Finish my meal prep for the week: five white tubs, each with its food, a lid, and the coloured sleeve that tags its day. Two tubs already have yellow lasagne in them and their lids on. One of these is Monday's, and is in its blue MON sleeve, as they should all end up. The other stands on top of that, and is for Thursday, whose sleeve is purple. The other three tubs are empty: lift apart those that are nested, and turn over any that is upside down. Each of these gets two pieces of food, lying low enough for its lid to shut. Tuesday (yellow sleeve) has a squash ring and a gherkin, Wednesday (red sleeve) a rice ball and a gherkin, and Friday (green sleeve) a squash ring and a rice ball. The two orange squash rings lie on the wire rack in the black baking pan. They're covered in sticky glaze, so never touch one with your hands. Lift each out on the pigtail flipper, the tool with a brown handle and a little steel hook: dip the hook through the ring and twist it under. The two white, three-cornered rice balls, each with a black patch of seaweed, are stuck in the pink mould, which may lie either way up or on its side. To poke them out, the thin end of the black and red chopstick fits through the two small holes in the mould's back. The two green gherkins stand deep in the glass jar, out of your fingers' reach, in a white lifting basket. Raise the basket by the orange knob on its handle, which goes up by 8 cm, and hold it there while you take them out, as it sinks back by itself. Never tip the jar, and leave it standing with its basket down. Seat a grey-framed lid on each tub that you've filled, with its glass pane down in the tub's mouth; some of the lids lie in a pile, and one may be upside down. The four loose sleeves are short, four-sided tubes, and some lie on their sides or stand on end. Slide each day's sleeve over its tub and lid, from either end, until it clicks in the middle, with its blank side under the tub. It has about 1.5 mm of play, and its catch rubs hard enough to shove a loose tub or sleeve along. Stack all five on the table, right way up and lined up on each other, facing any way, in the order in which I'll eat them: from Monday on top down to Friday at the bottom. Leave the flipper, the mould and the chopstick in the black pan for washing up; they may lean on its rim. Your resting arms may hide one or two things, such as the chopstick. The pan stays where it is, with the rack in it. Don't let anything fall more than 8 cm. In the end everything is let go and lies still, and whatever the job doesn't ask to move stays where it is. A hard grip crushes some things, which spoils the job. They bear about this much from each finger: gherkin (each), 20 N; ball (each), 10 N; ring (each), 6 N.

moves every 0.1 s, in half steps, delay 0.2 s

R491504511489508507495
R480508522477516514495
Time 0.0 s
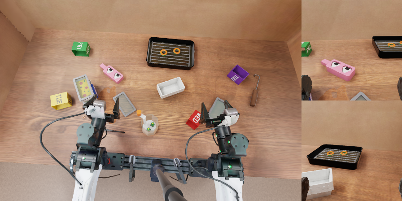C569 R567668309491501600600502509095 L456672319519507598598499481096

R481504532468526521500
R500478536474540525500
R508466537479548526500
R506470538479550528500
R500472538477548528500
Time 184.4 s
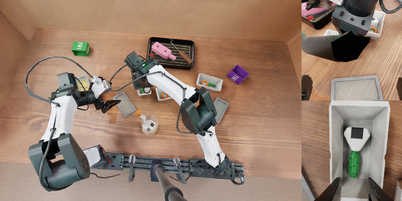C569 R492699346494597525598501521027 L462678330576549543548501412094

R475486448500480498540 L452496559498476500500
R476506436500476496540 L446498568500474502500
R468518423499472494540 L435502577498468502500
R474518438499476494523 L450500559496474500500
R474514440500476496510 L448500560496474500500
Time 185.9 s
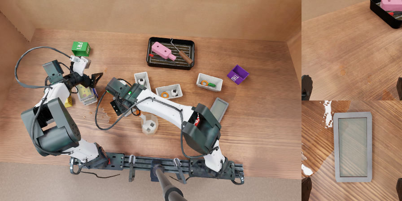C569 R473695320480594529584501554089 L435684362551547572582499442094

R509518487497494494500 L438500562498470502500
R509518487497494494500 L440500564498470502500
R507516489498496496500 L433498573502468504500
R503510492 L424498584502464504500
R499504494 L442500562500470502500
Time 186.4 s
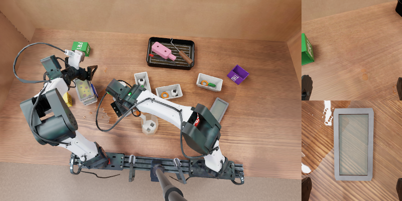C569 R474697319481594528583500555089 L425685374539547579590499456094

R498500496 L440500562500470502500
R498498496 L435498571502468504500
L427498578502466504500
L438500562502470504500
L445500554502472504500
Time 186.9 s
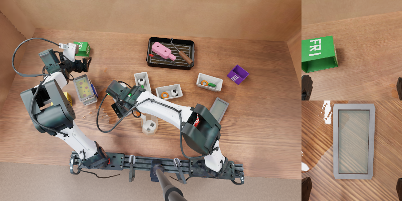C569 R474698318482594527583500556089 L415688385526548584596499471094

L453502551502476504500
L457502549502478504500
L464502544502482504500
L470498539504484504500
L474494539505486506500
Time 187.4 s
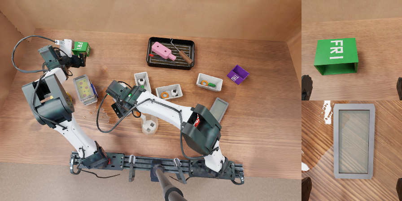C569 R474697318482594527583500556089 L408692392517549586598498482094

L478494536505486506500
L479494534505488506500
L481496534505488506500
L483496534503490506500
L487492529502492504500
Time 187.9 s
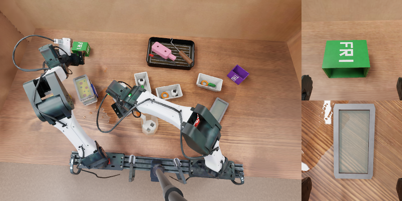C569 R474697318482594527583500556089 L405693395512548587599498487094

L490488525504492504500
L492490519502494504500
L494492519502494504500
L494492519503494506500
L494492519503494506500
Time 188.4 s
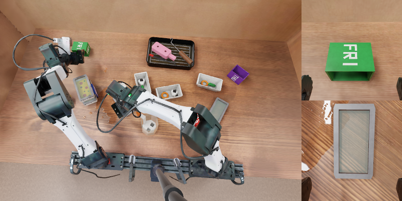C569 R474697318482594527583500556089 L404693397511548587599498489094

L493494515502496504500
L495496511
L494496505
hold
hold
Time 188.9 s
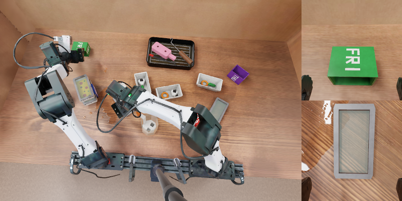C569 R474697318482594527583500556089 L404692399508548587600500491094

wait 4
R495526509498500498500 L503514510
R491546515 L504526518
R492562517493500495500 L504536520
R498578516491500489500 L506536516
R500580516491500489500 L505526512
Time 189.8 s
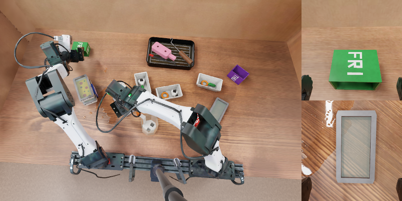C569 R472698320479593529583501556089 L403695401508547588600500491094

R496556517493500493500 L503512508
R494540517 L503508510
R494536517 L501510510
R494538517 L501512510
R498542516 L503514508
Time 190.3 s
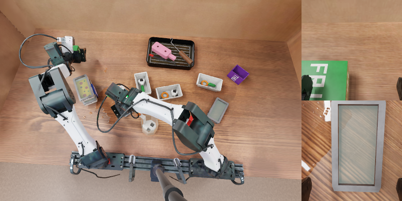C569 R472706319482595525583500556089 L404698404508547588600500491094

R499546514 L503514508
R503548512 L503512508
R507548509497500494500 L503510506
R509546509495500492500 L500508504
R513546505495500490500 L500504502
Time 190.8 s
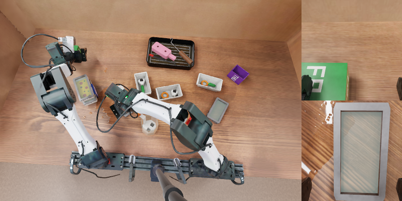C569 R470708321480594527583502556089 L404701405508547588600500491094

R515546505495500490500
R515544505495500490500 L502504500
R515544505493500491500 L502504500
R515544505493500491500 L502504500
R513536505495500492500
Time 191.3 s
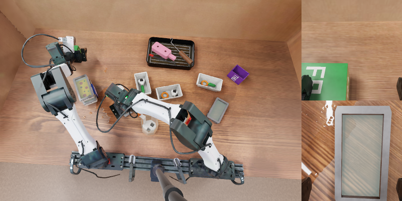C569 R470709321480594527582501557089 L404701405508547588600500491094

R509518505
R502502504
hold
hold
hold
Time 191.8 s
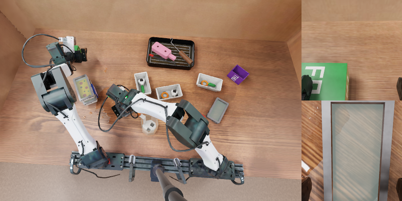C569 R471713321483595525582500557089 L404701405508547588600500491094

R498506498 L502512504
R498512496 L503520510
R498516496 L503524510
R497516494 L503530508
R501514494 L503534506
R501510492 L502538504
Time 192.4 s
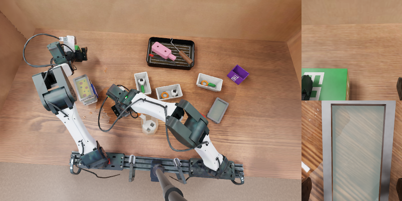C569 R471714322483595525582500557089 L404701408508545589600502490094

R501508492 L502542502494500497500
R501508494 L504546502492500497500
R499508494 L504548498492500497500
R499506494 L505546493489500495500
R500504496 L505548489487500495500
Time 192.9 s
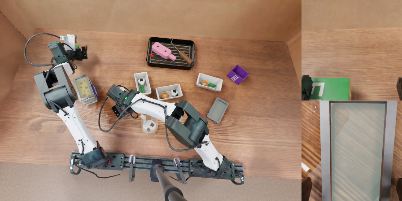C569 R471715321483595525582500557089 L404701411507543590599503490094

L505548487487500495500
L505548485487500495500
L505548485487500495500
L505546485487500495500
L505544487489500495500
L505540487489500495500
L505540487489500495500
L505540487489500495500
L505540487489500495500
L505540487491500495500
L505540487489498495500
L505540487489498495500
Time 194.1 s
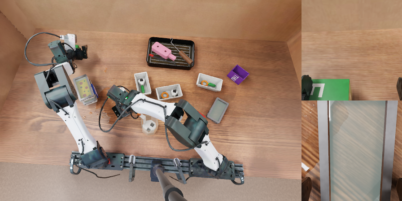C569 R471716321483596525583500556089 L404701411508542590599504490094

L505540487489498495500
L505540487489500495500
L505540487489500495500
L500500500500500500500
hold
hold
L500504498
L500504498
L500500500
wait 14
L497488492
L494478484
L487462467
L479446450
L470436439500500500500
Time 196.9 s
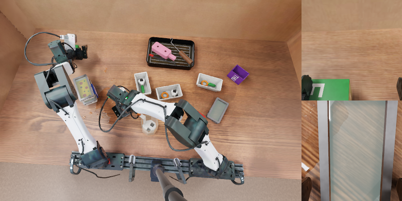C569 R471716321483596525583500556089 L403701411508544590599503490094

L460430440
L454428446504500502500
L459424456508500503500
L473426471511502507500
L478426478513502509500
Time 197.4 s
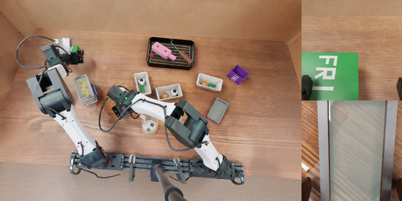C569 R471716321483596525583500556089 L399701400509551586600497491094

L478426480513504509500
L474428479513502509500
L472428481515502509500
L474420484517504510500
L479412490519506512500
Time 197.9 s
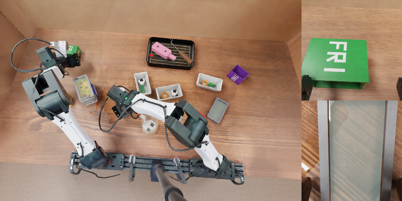C569 R471716321483596525583500556089 L395703396509554584600495493094

L481412492519506512500
L485408495519506512500
L488408499519506512500
L492406501521506512500
L492404503523506514500
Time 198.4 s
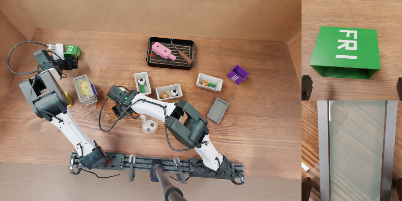C569 R471716321483596525583500556089 L393704393509555583600494493094

L490404503523506514500
L490402505523506514500
L490406505521504512500
L494422505517504510500
L500450504511502507500
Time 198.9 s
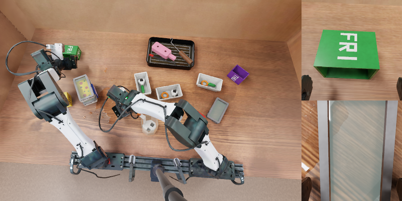C569 R471716321483596525583500556089 L392698393509551586600497492094

L502482502
hold
L500506498
hold
hold
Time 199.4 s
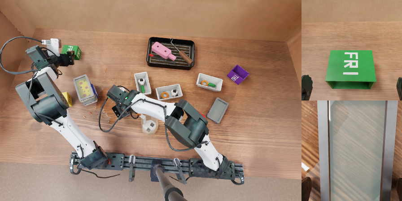C569 R471716321483596525583500556089 L392692394508547588600500490094

hold
L499518508
L499530514
L498542516498500498500
L496556517494500497500
L496562517494500497500
L496552519
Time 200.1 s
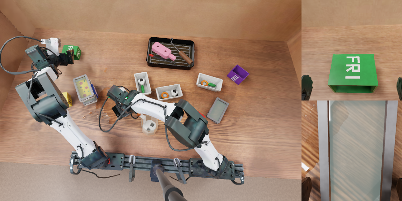C569 R471716321483596525583500556089 L391692395508545589600502490094

L496536522
L496532524
L497534528
L499536528
L500532524
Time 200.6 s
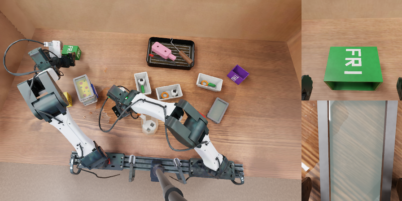C569 R471716321483596525583500556089 L391697396508546588600501490094

L502528520
L502522518
L500522518
L500522518
L500522518
L501520512
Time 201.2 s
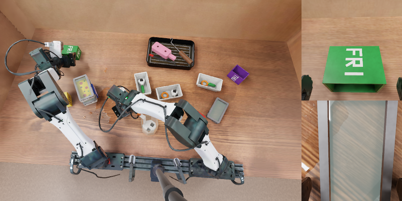C569 R471716321483596525583500556089 L390699398508546588599501490094

L501514506
L498504504
L496498502
hold
hold
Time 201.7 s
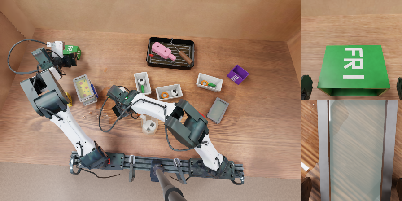C569 R471716321483596525583500556089 L391701399508547588599501490094

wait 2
L502514504
L503522510
L503526510
L503522510
L501512512
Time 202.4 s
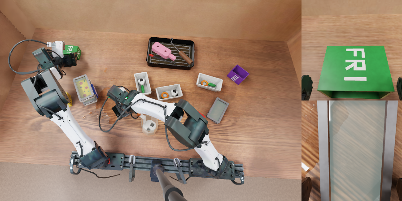C569 R471716321483596525583500556089 L391704400508547588600501490094

L499506514
L501508514
L503512512
L503510508
L500506504
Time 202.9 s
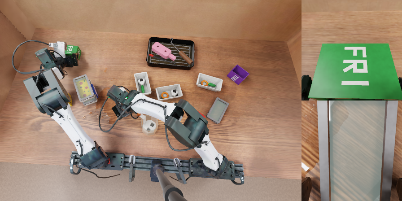C569 R471716321483596525583500556089 L391707402508547588600501490094

hold
L500496502
hold
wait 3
R500500500500500500460 L500498500500500500460
R500500500500500500460 L500498500500500500460
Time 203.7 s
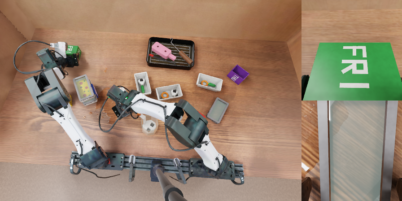C569 R471716321483596525583500556089 L391708403508547588600501490094

R500500500500500500460 L500498500500500500460
R500500500500500500460 L500500500500500500460
R500500500500500500460 L500500500500500500460
R496488502 L498484504
R494476505 L499468506
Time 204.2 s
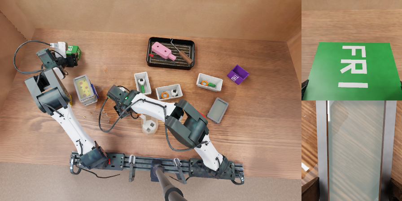C569 R471716321483595525583500556069 L391708403508547588600501490081

R497446506500494500490 L499470506
R495418509502488502490 L499472506
R491394513505484506490 L498472504
R484400518509486509490 L498472504
R482382522511482513490 L498474504
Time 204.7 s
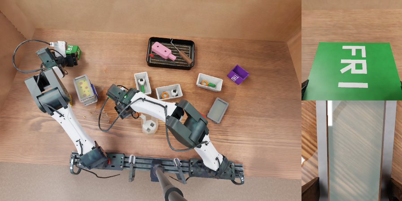C569 R474713319489598519580497559069 L391707403508548587600500491081

R488364521511476513490 L498474504
R490346521511470513490 L498474504
R486364523514476517490 L498476502
R492366523514474517490 L500478502
R506368518511472513490 L500478502
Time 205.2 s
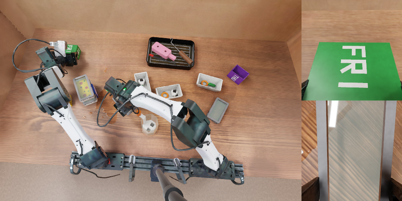C569 R474699320487598517572497569069 L391707403508548587600500491081

R514360519509468511490 L498478502
R529362525512466515490 L500480502
R545372530514464515490 L500484502
R561386528513464513490 L500490500
R569408529513462511490
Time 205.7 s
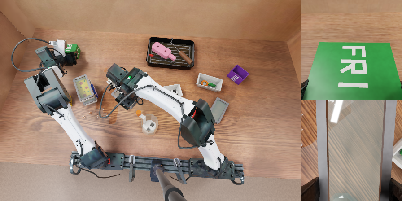C569 R480686323486598513560498580069 L391705404508547588600500491081

R573428525511460509490
R580448518507460505490
R555460507507468505490
R557464504505468506490
R565462508507466505490
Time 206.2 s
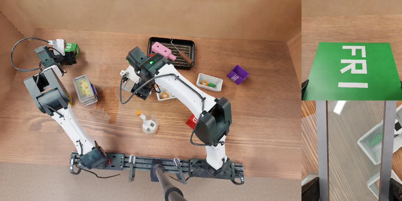C569 R496679331482598512546497589069 L391704404508547588600501491081

R575458511507462505490
R557458508509472505490
R555460507509470505490
R563462508507466505490
R573462509505462506490
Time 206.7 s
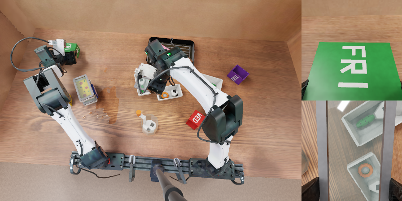C569 R508679334482598509532497595069 L391704404508547588600501491081

R559462508507470505490
R555462509509468507490
R559464508509466507490
R569466509509462505490
R553466509509472505490
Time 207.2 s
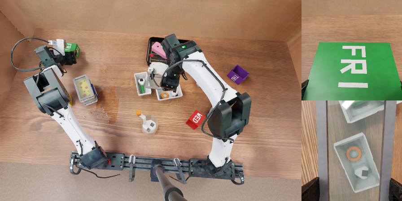C569 R522679338481598504515499599069 L391704404508547588600501491081

R545484510511468505490
R543502510509466505490
R547516509507464505490
R539510506507472505490
R520518502504476504490
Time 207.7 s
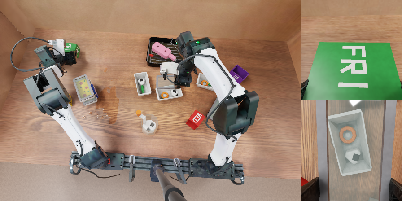C569 R535682341481598502499497600069 L391704404508547588600501491081

R504524498502478504490
R500528498502480504490
R498526496500482504490
R500524496498486504490
R500520496498490504490
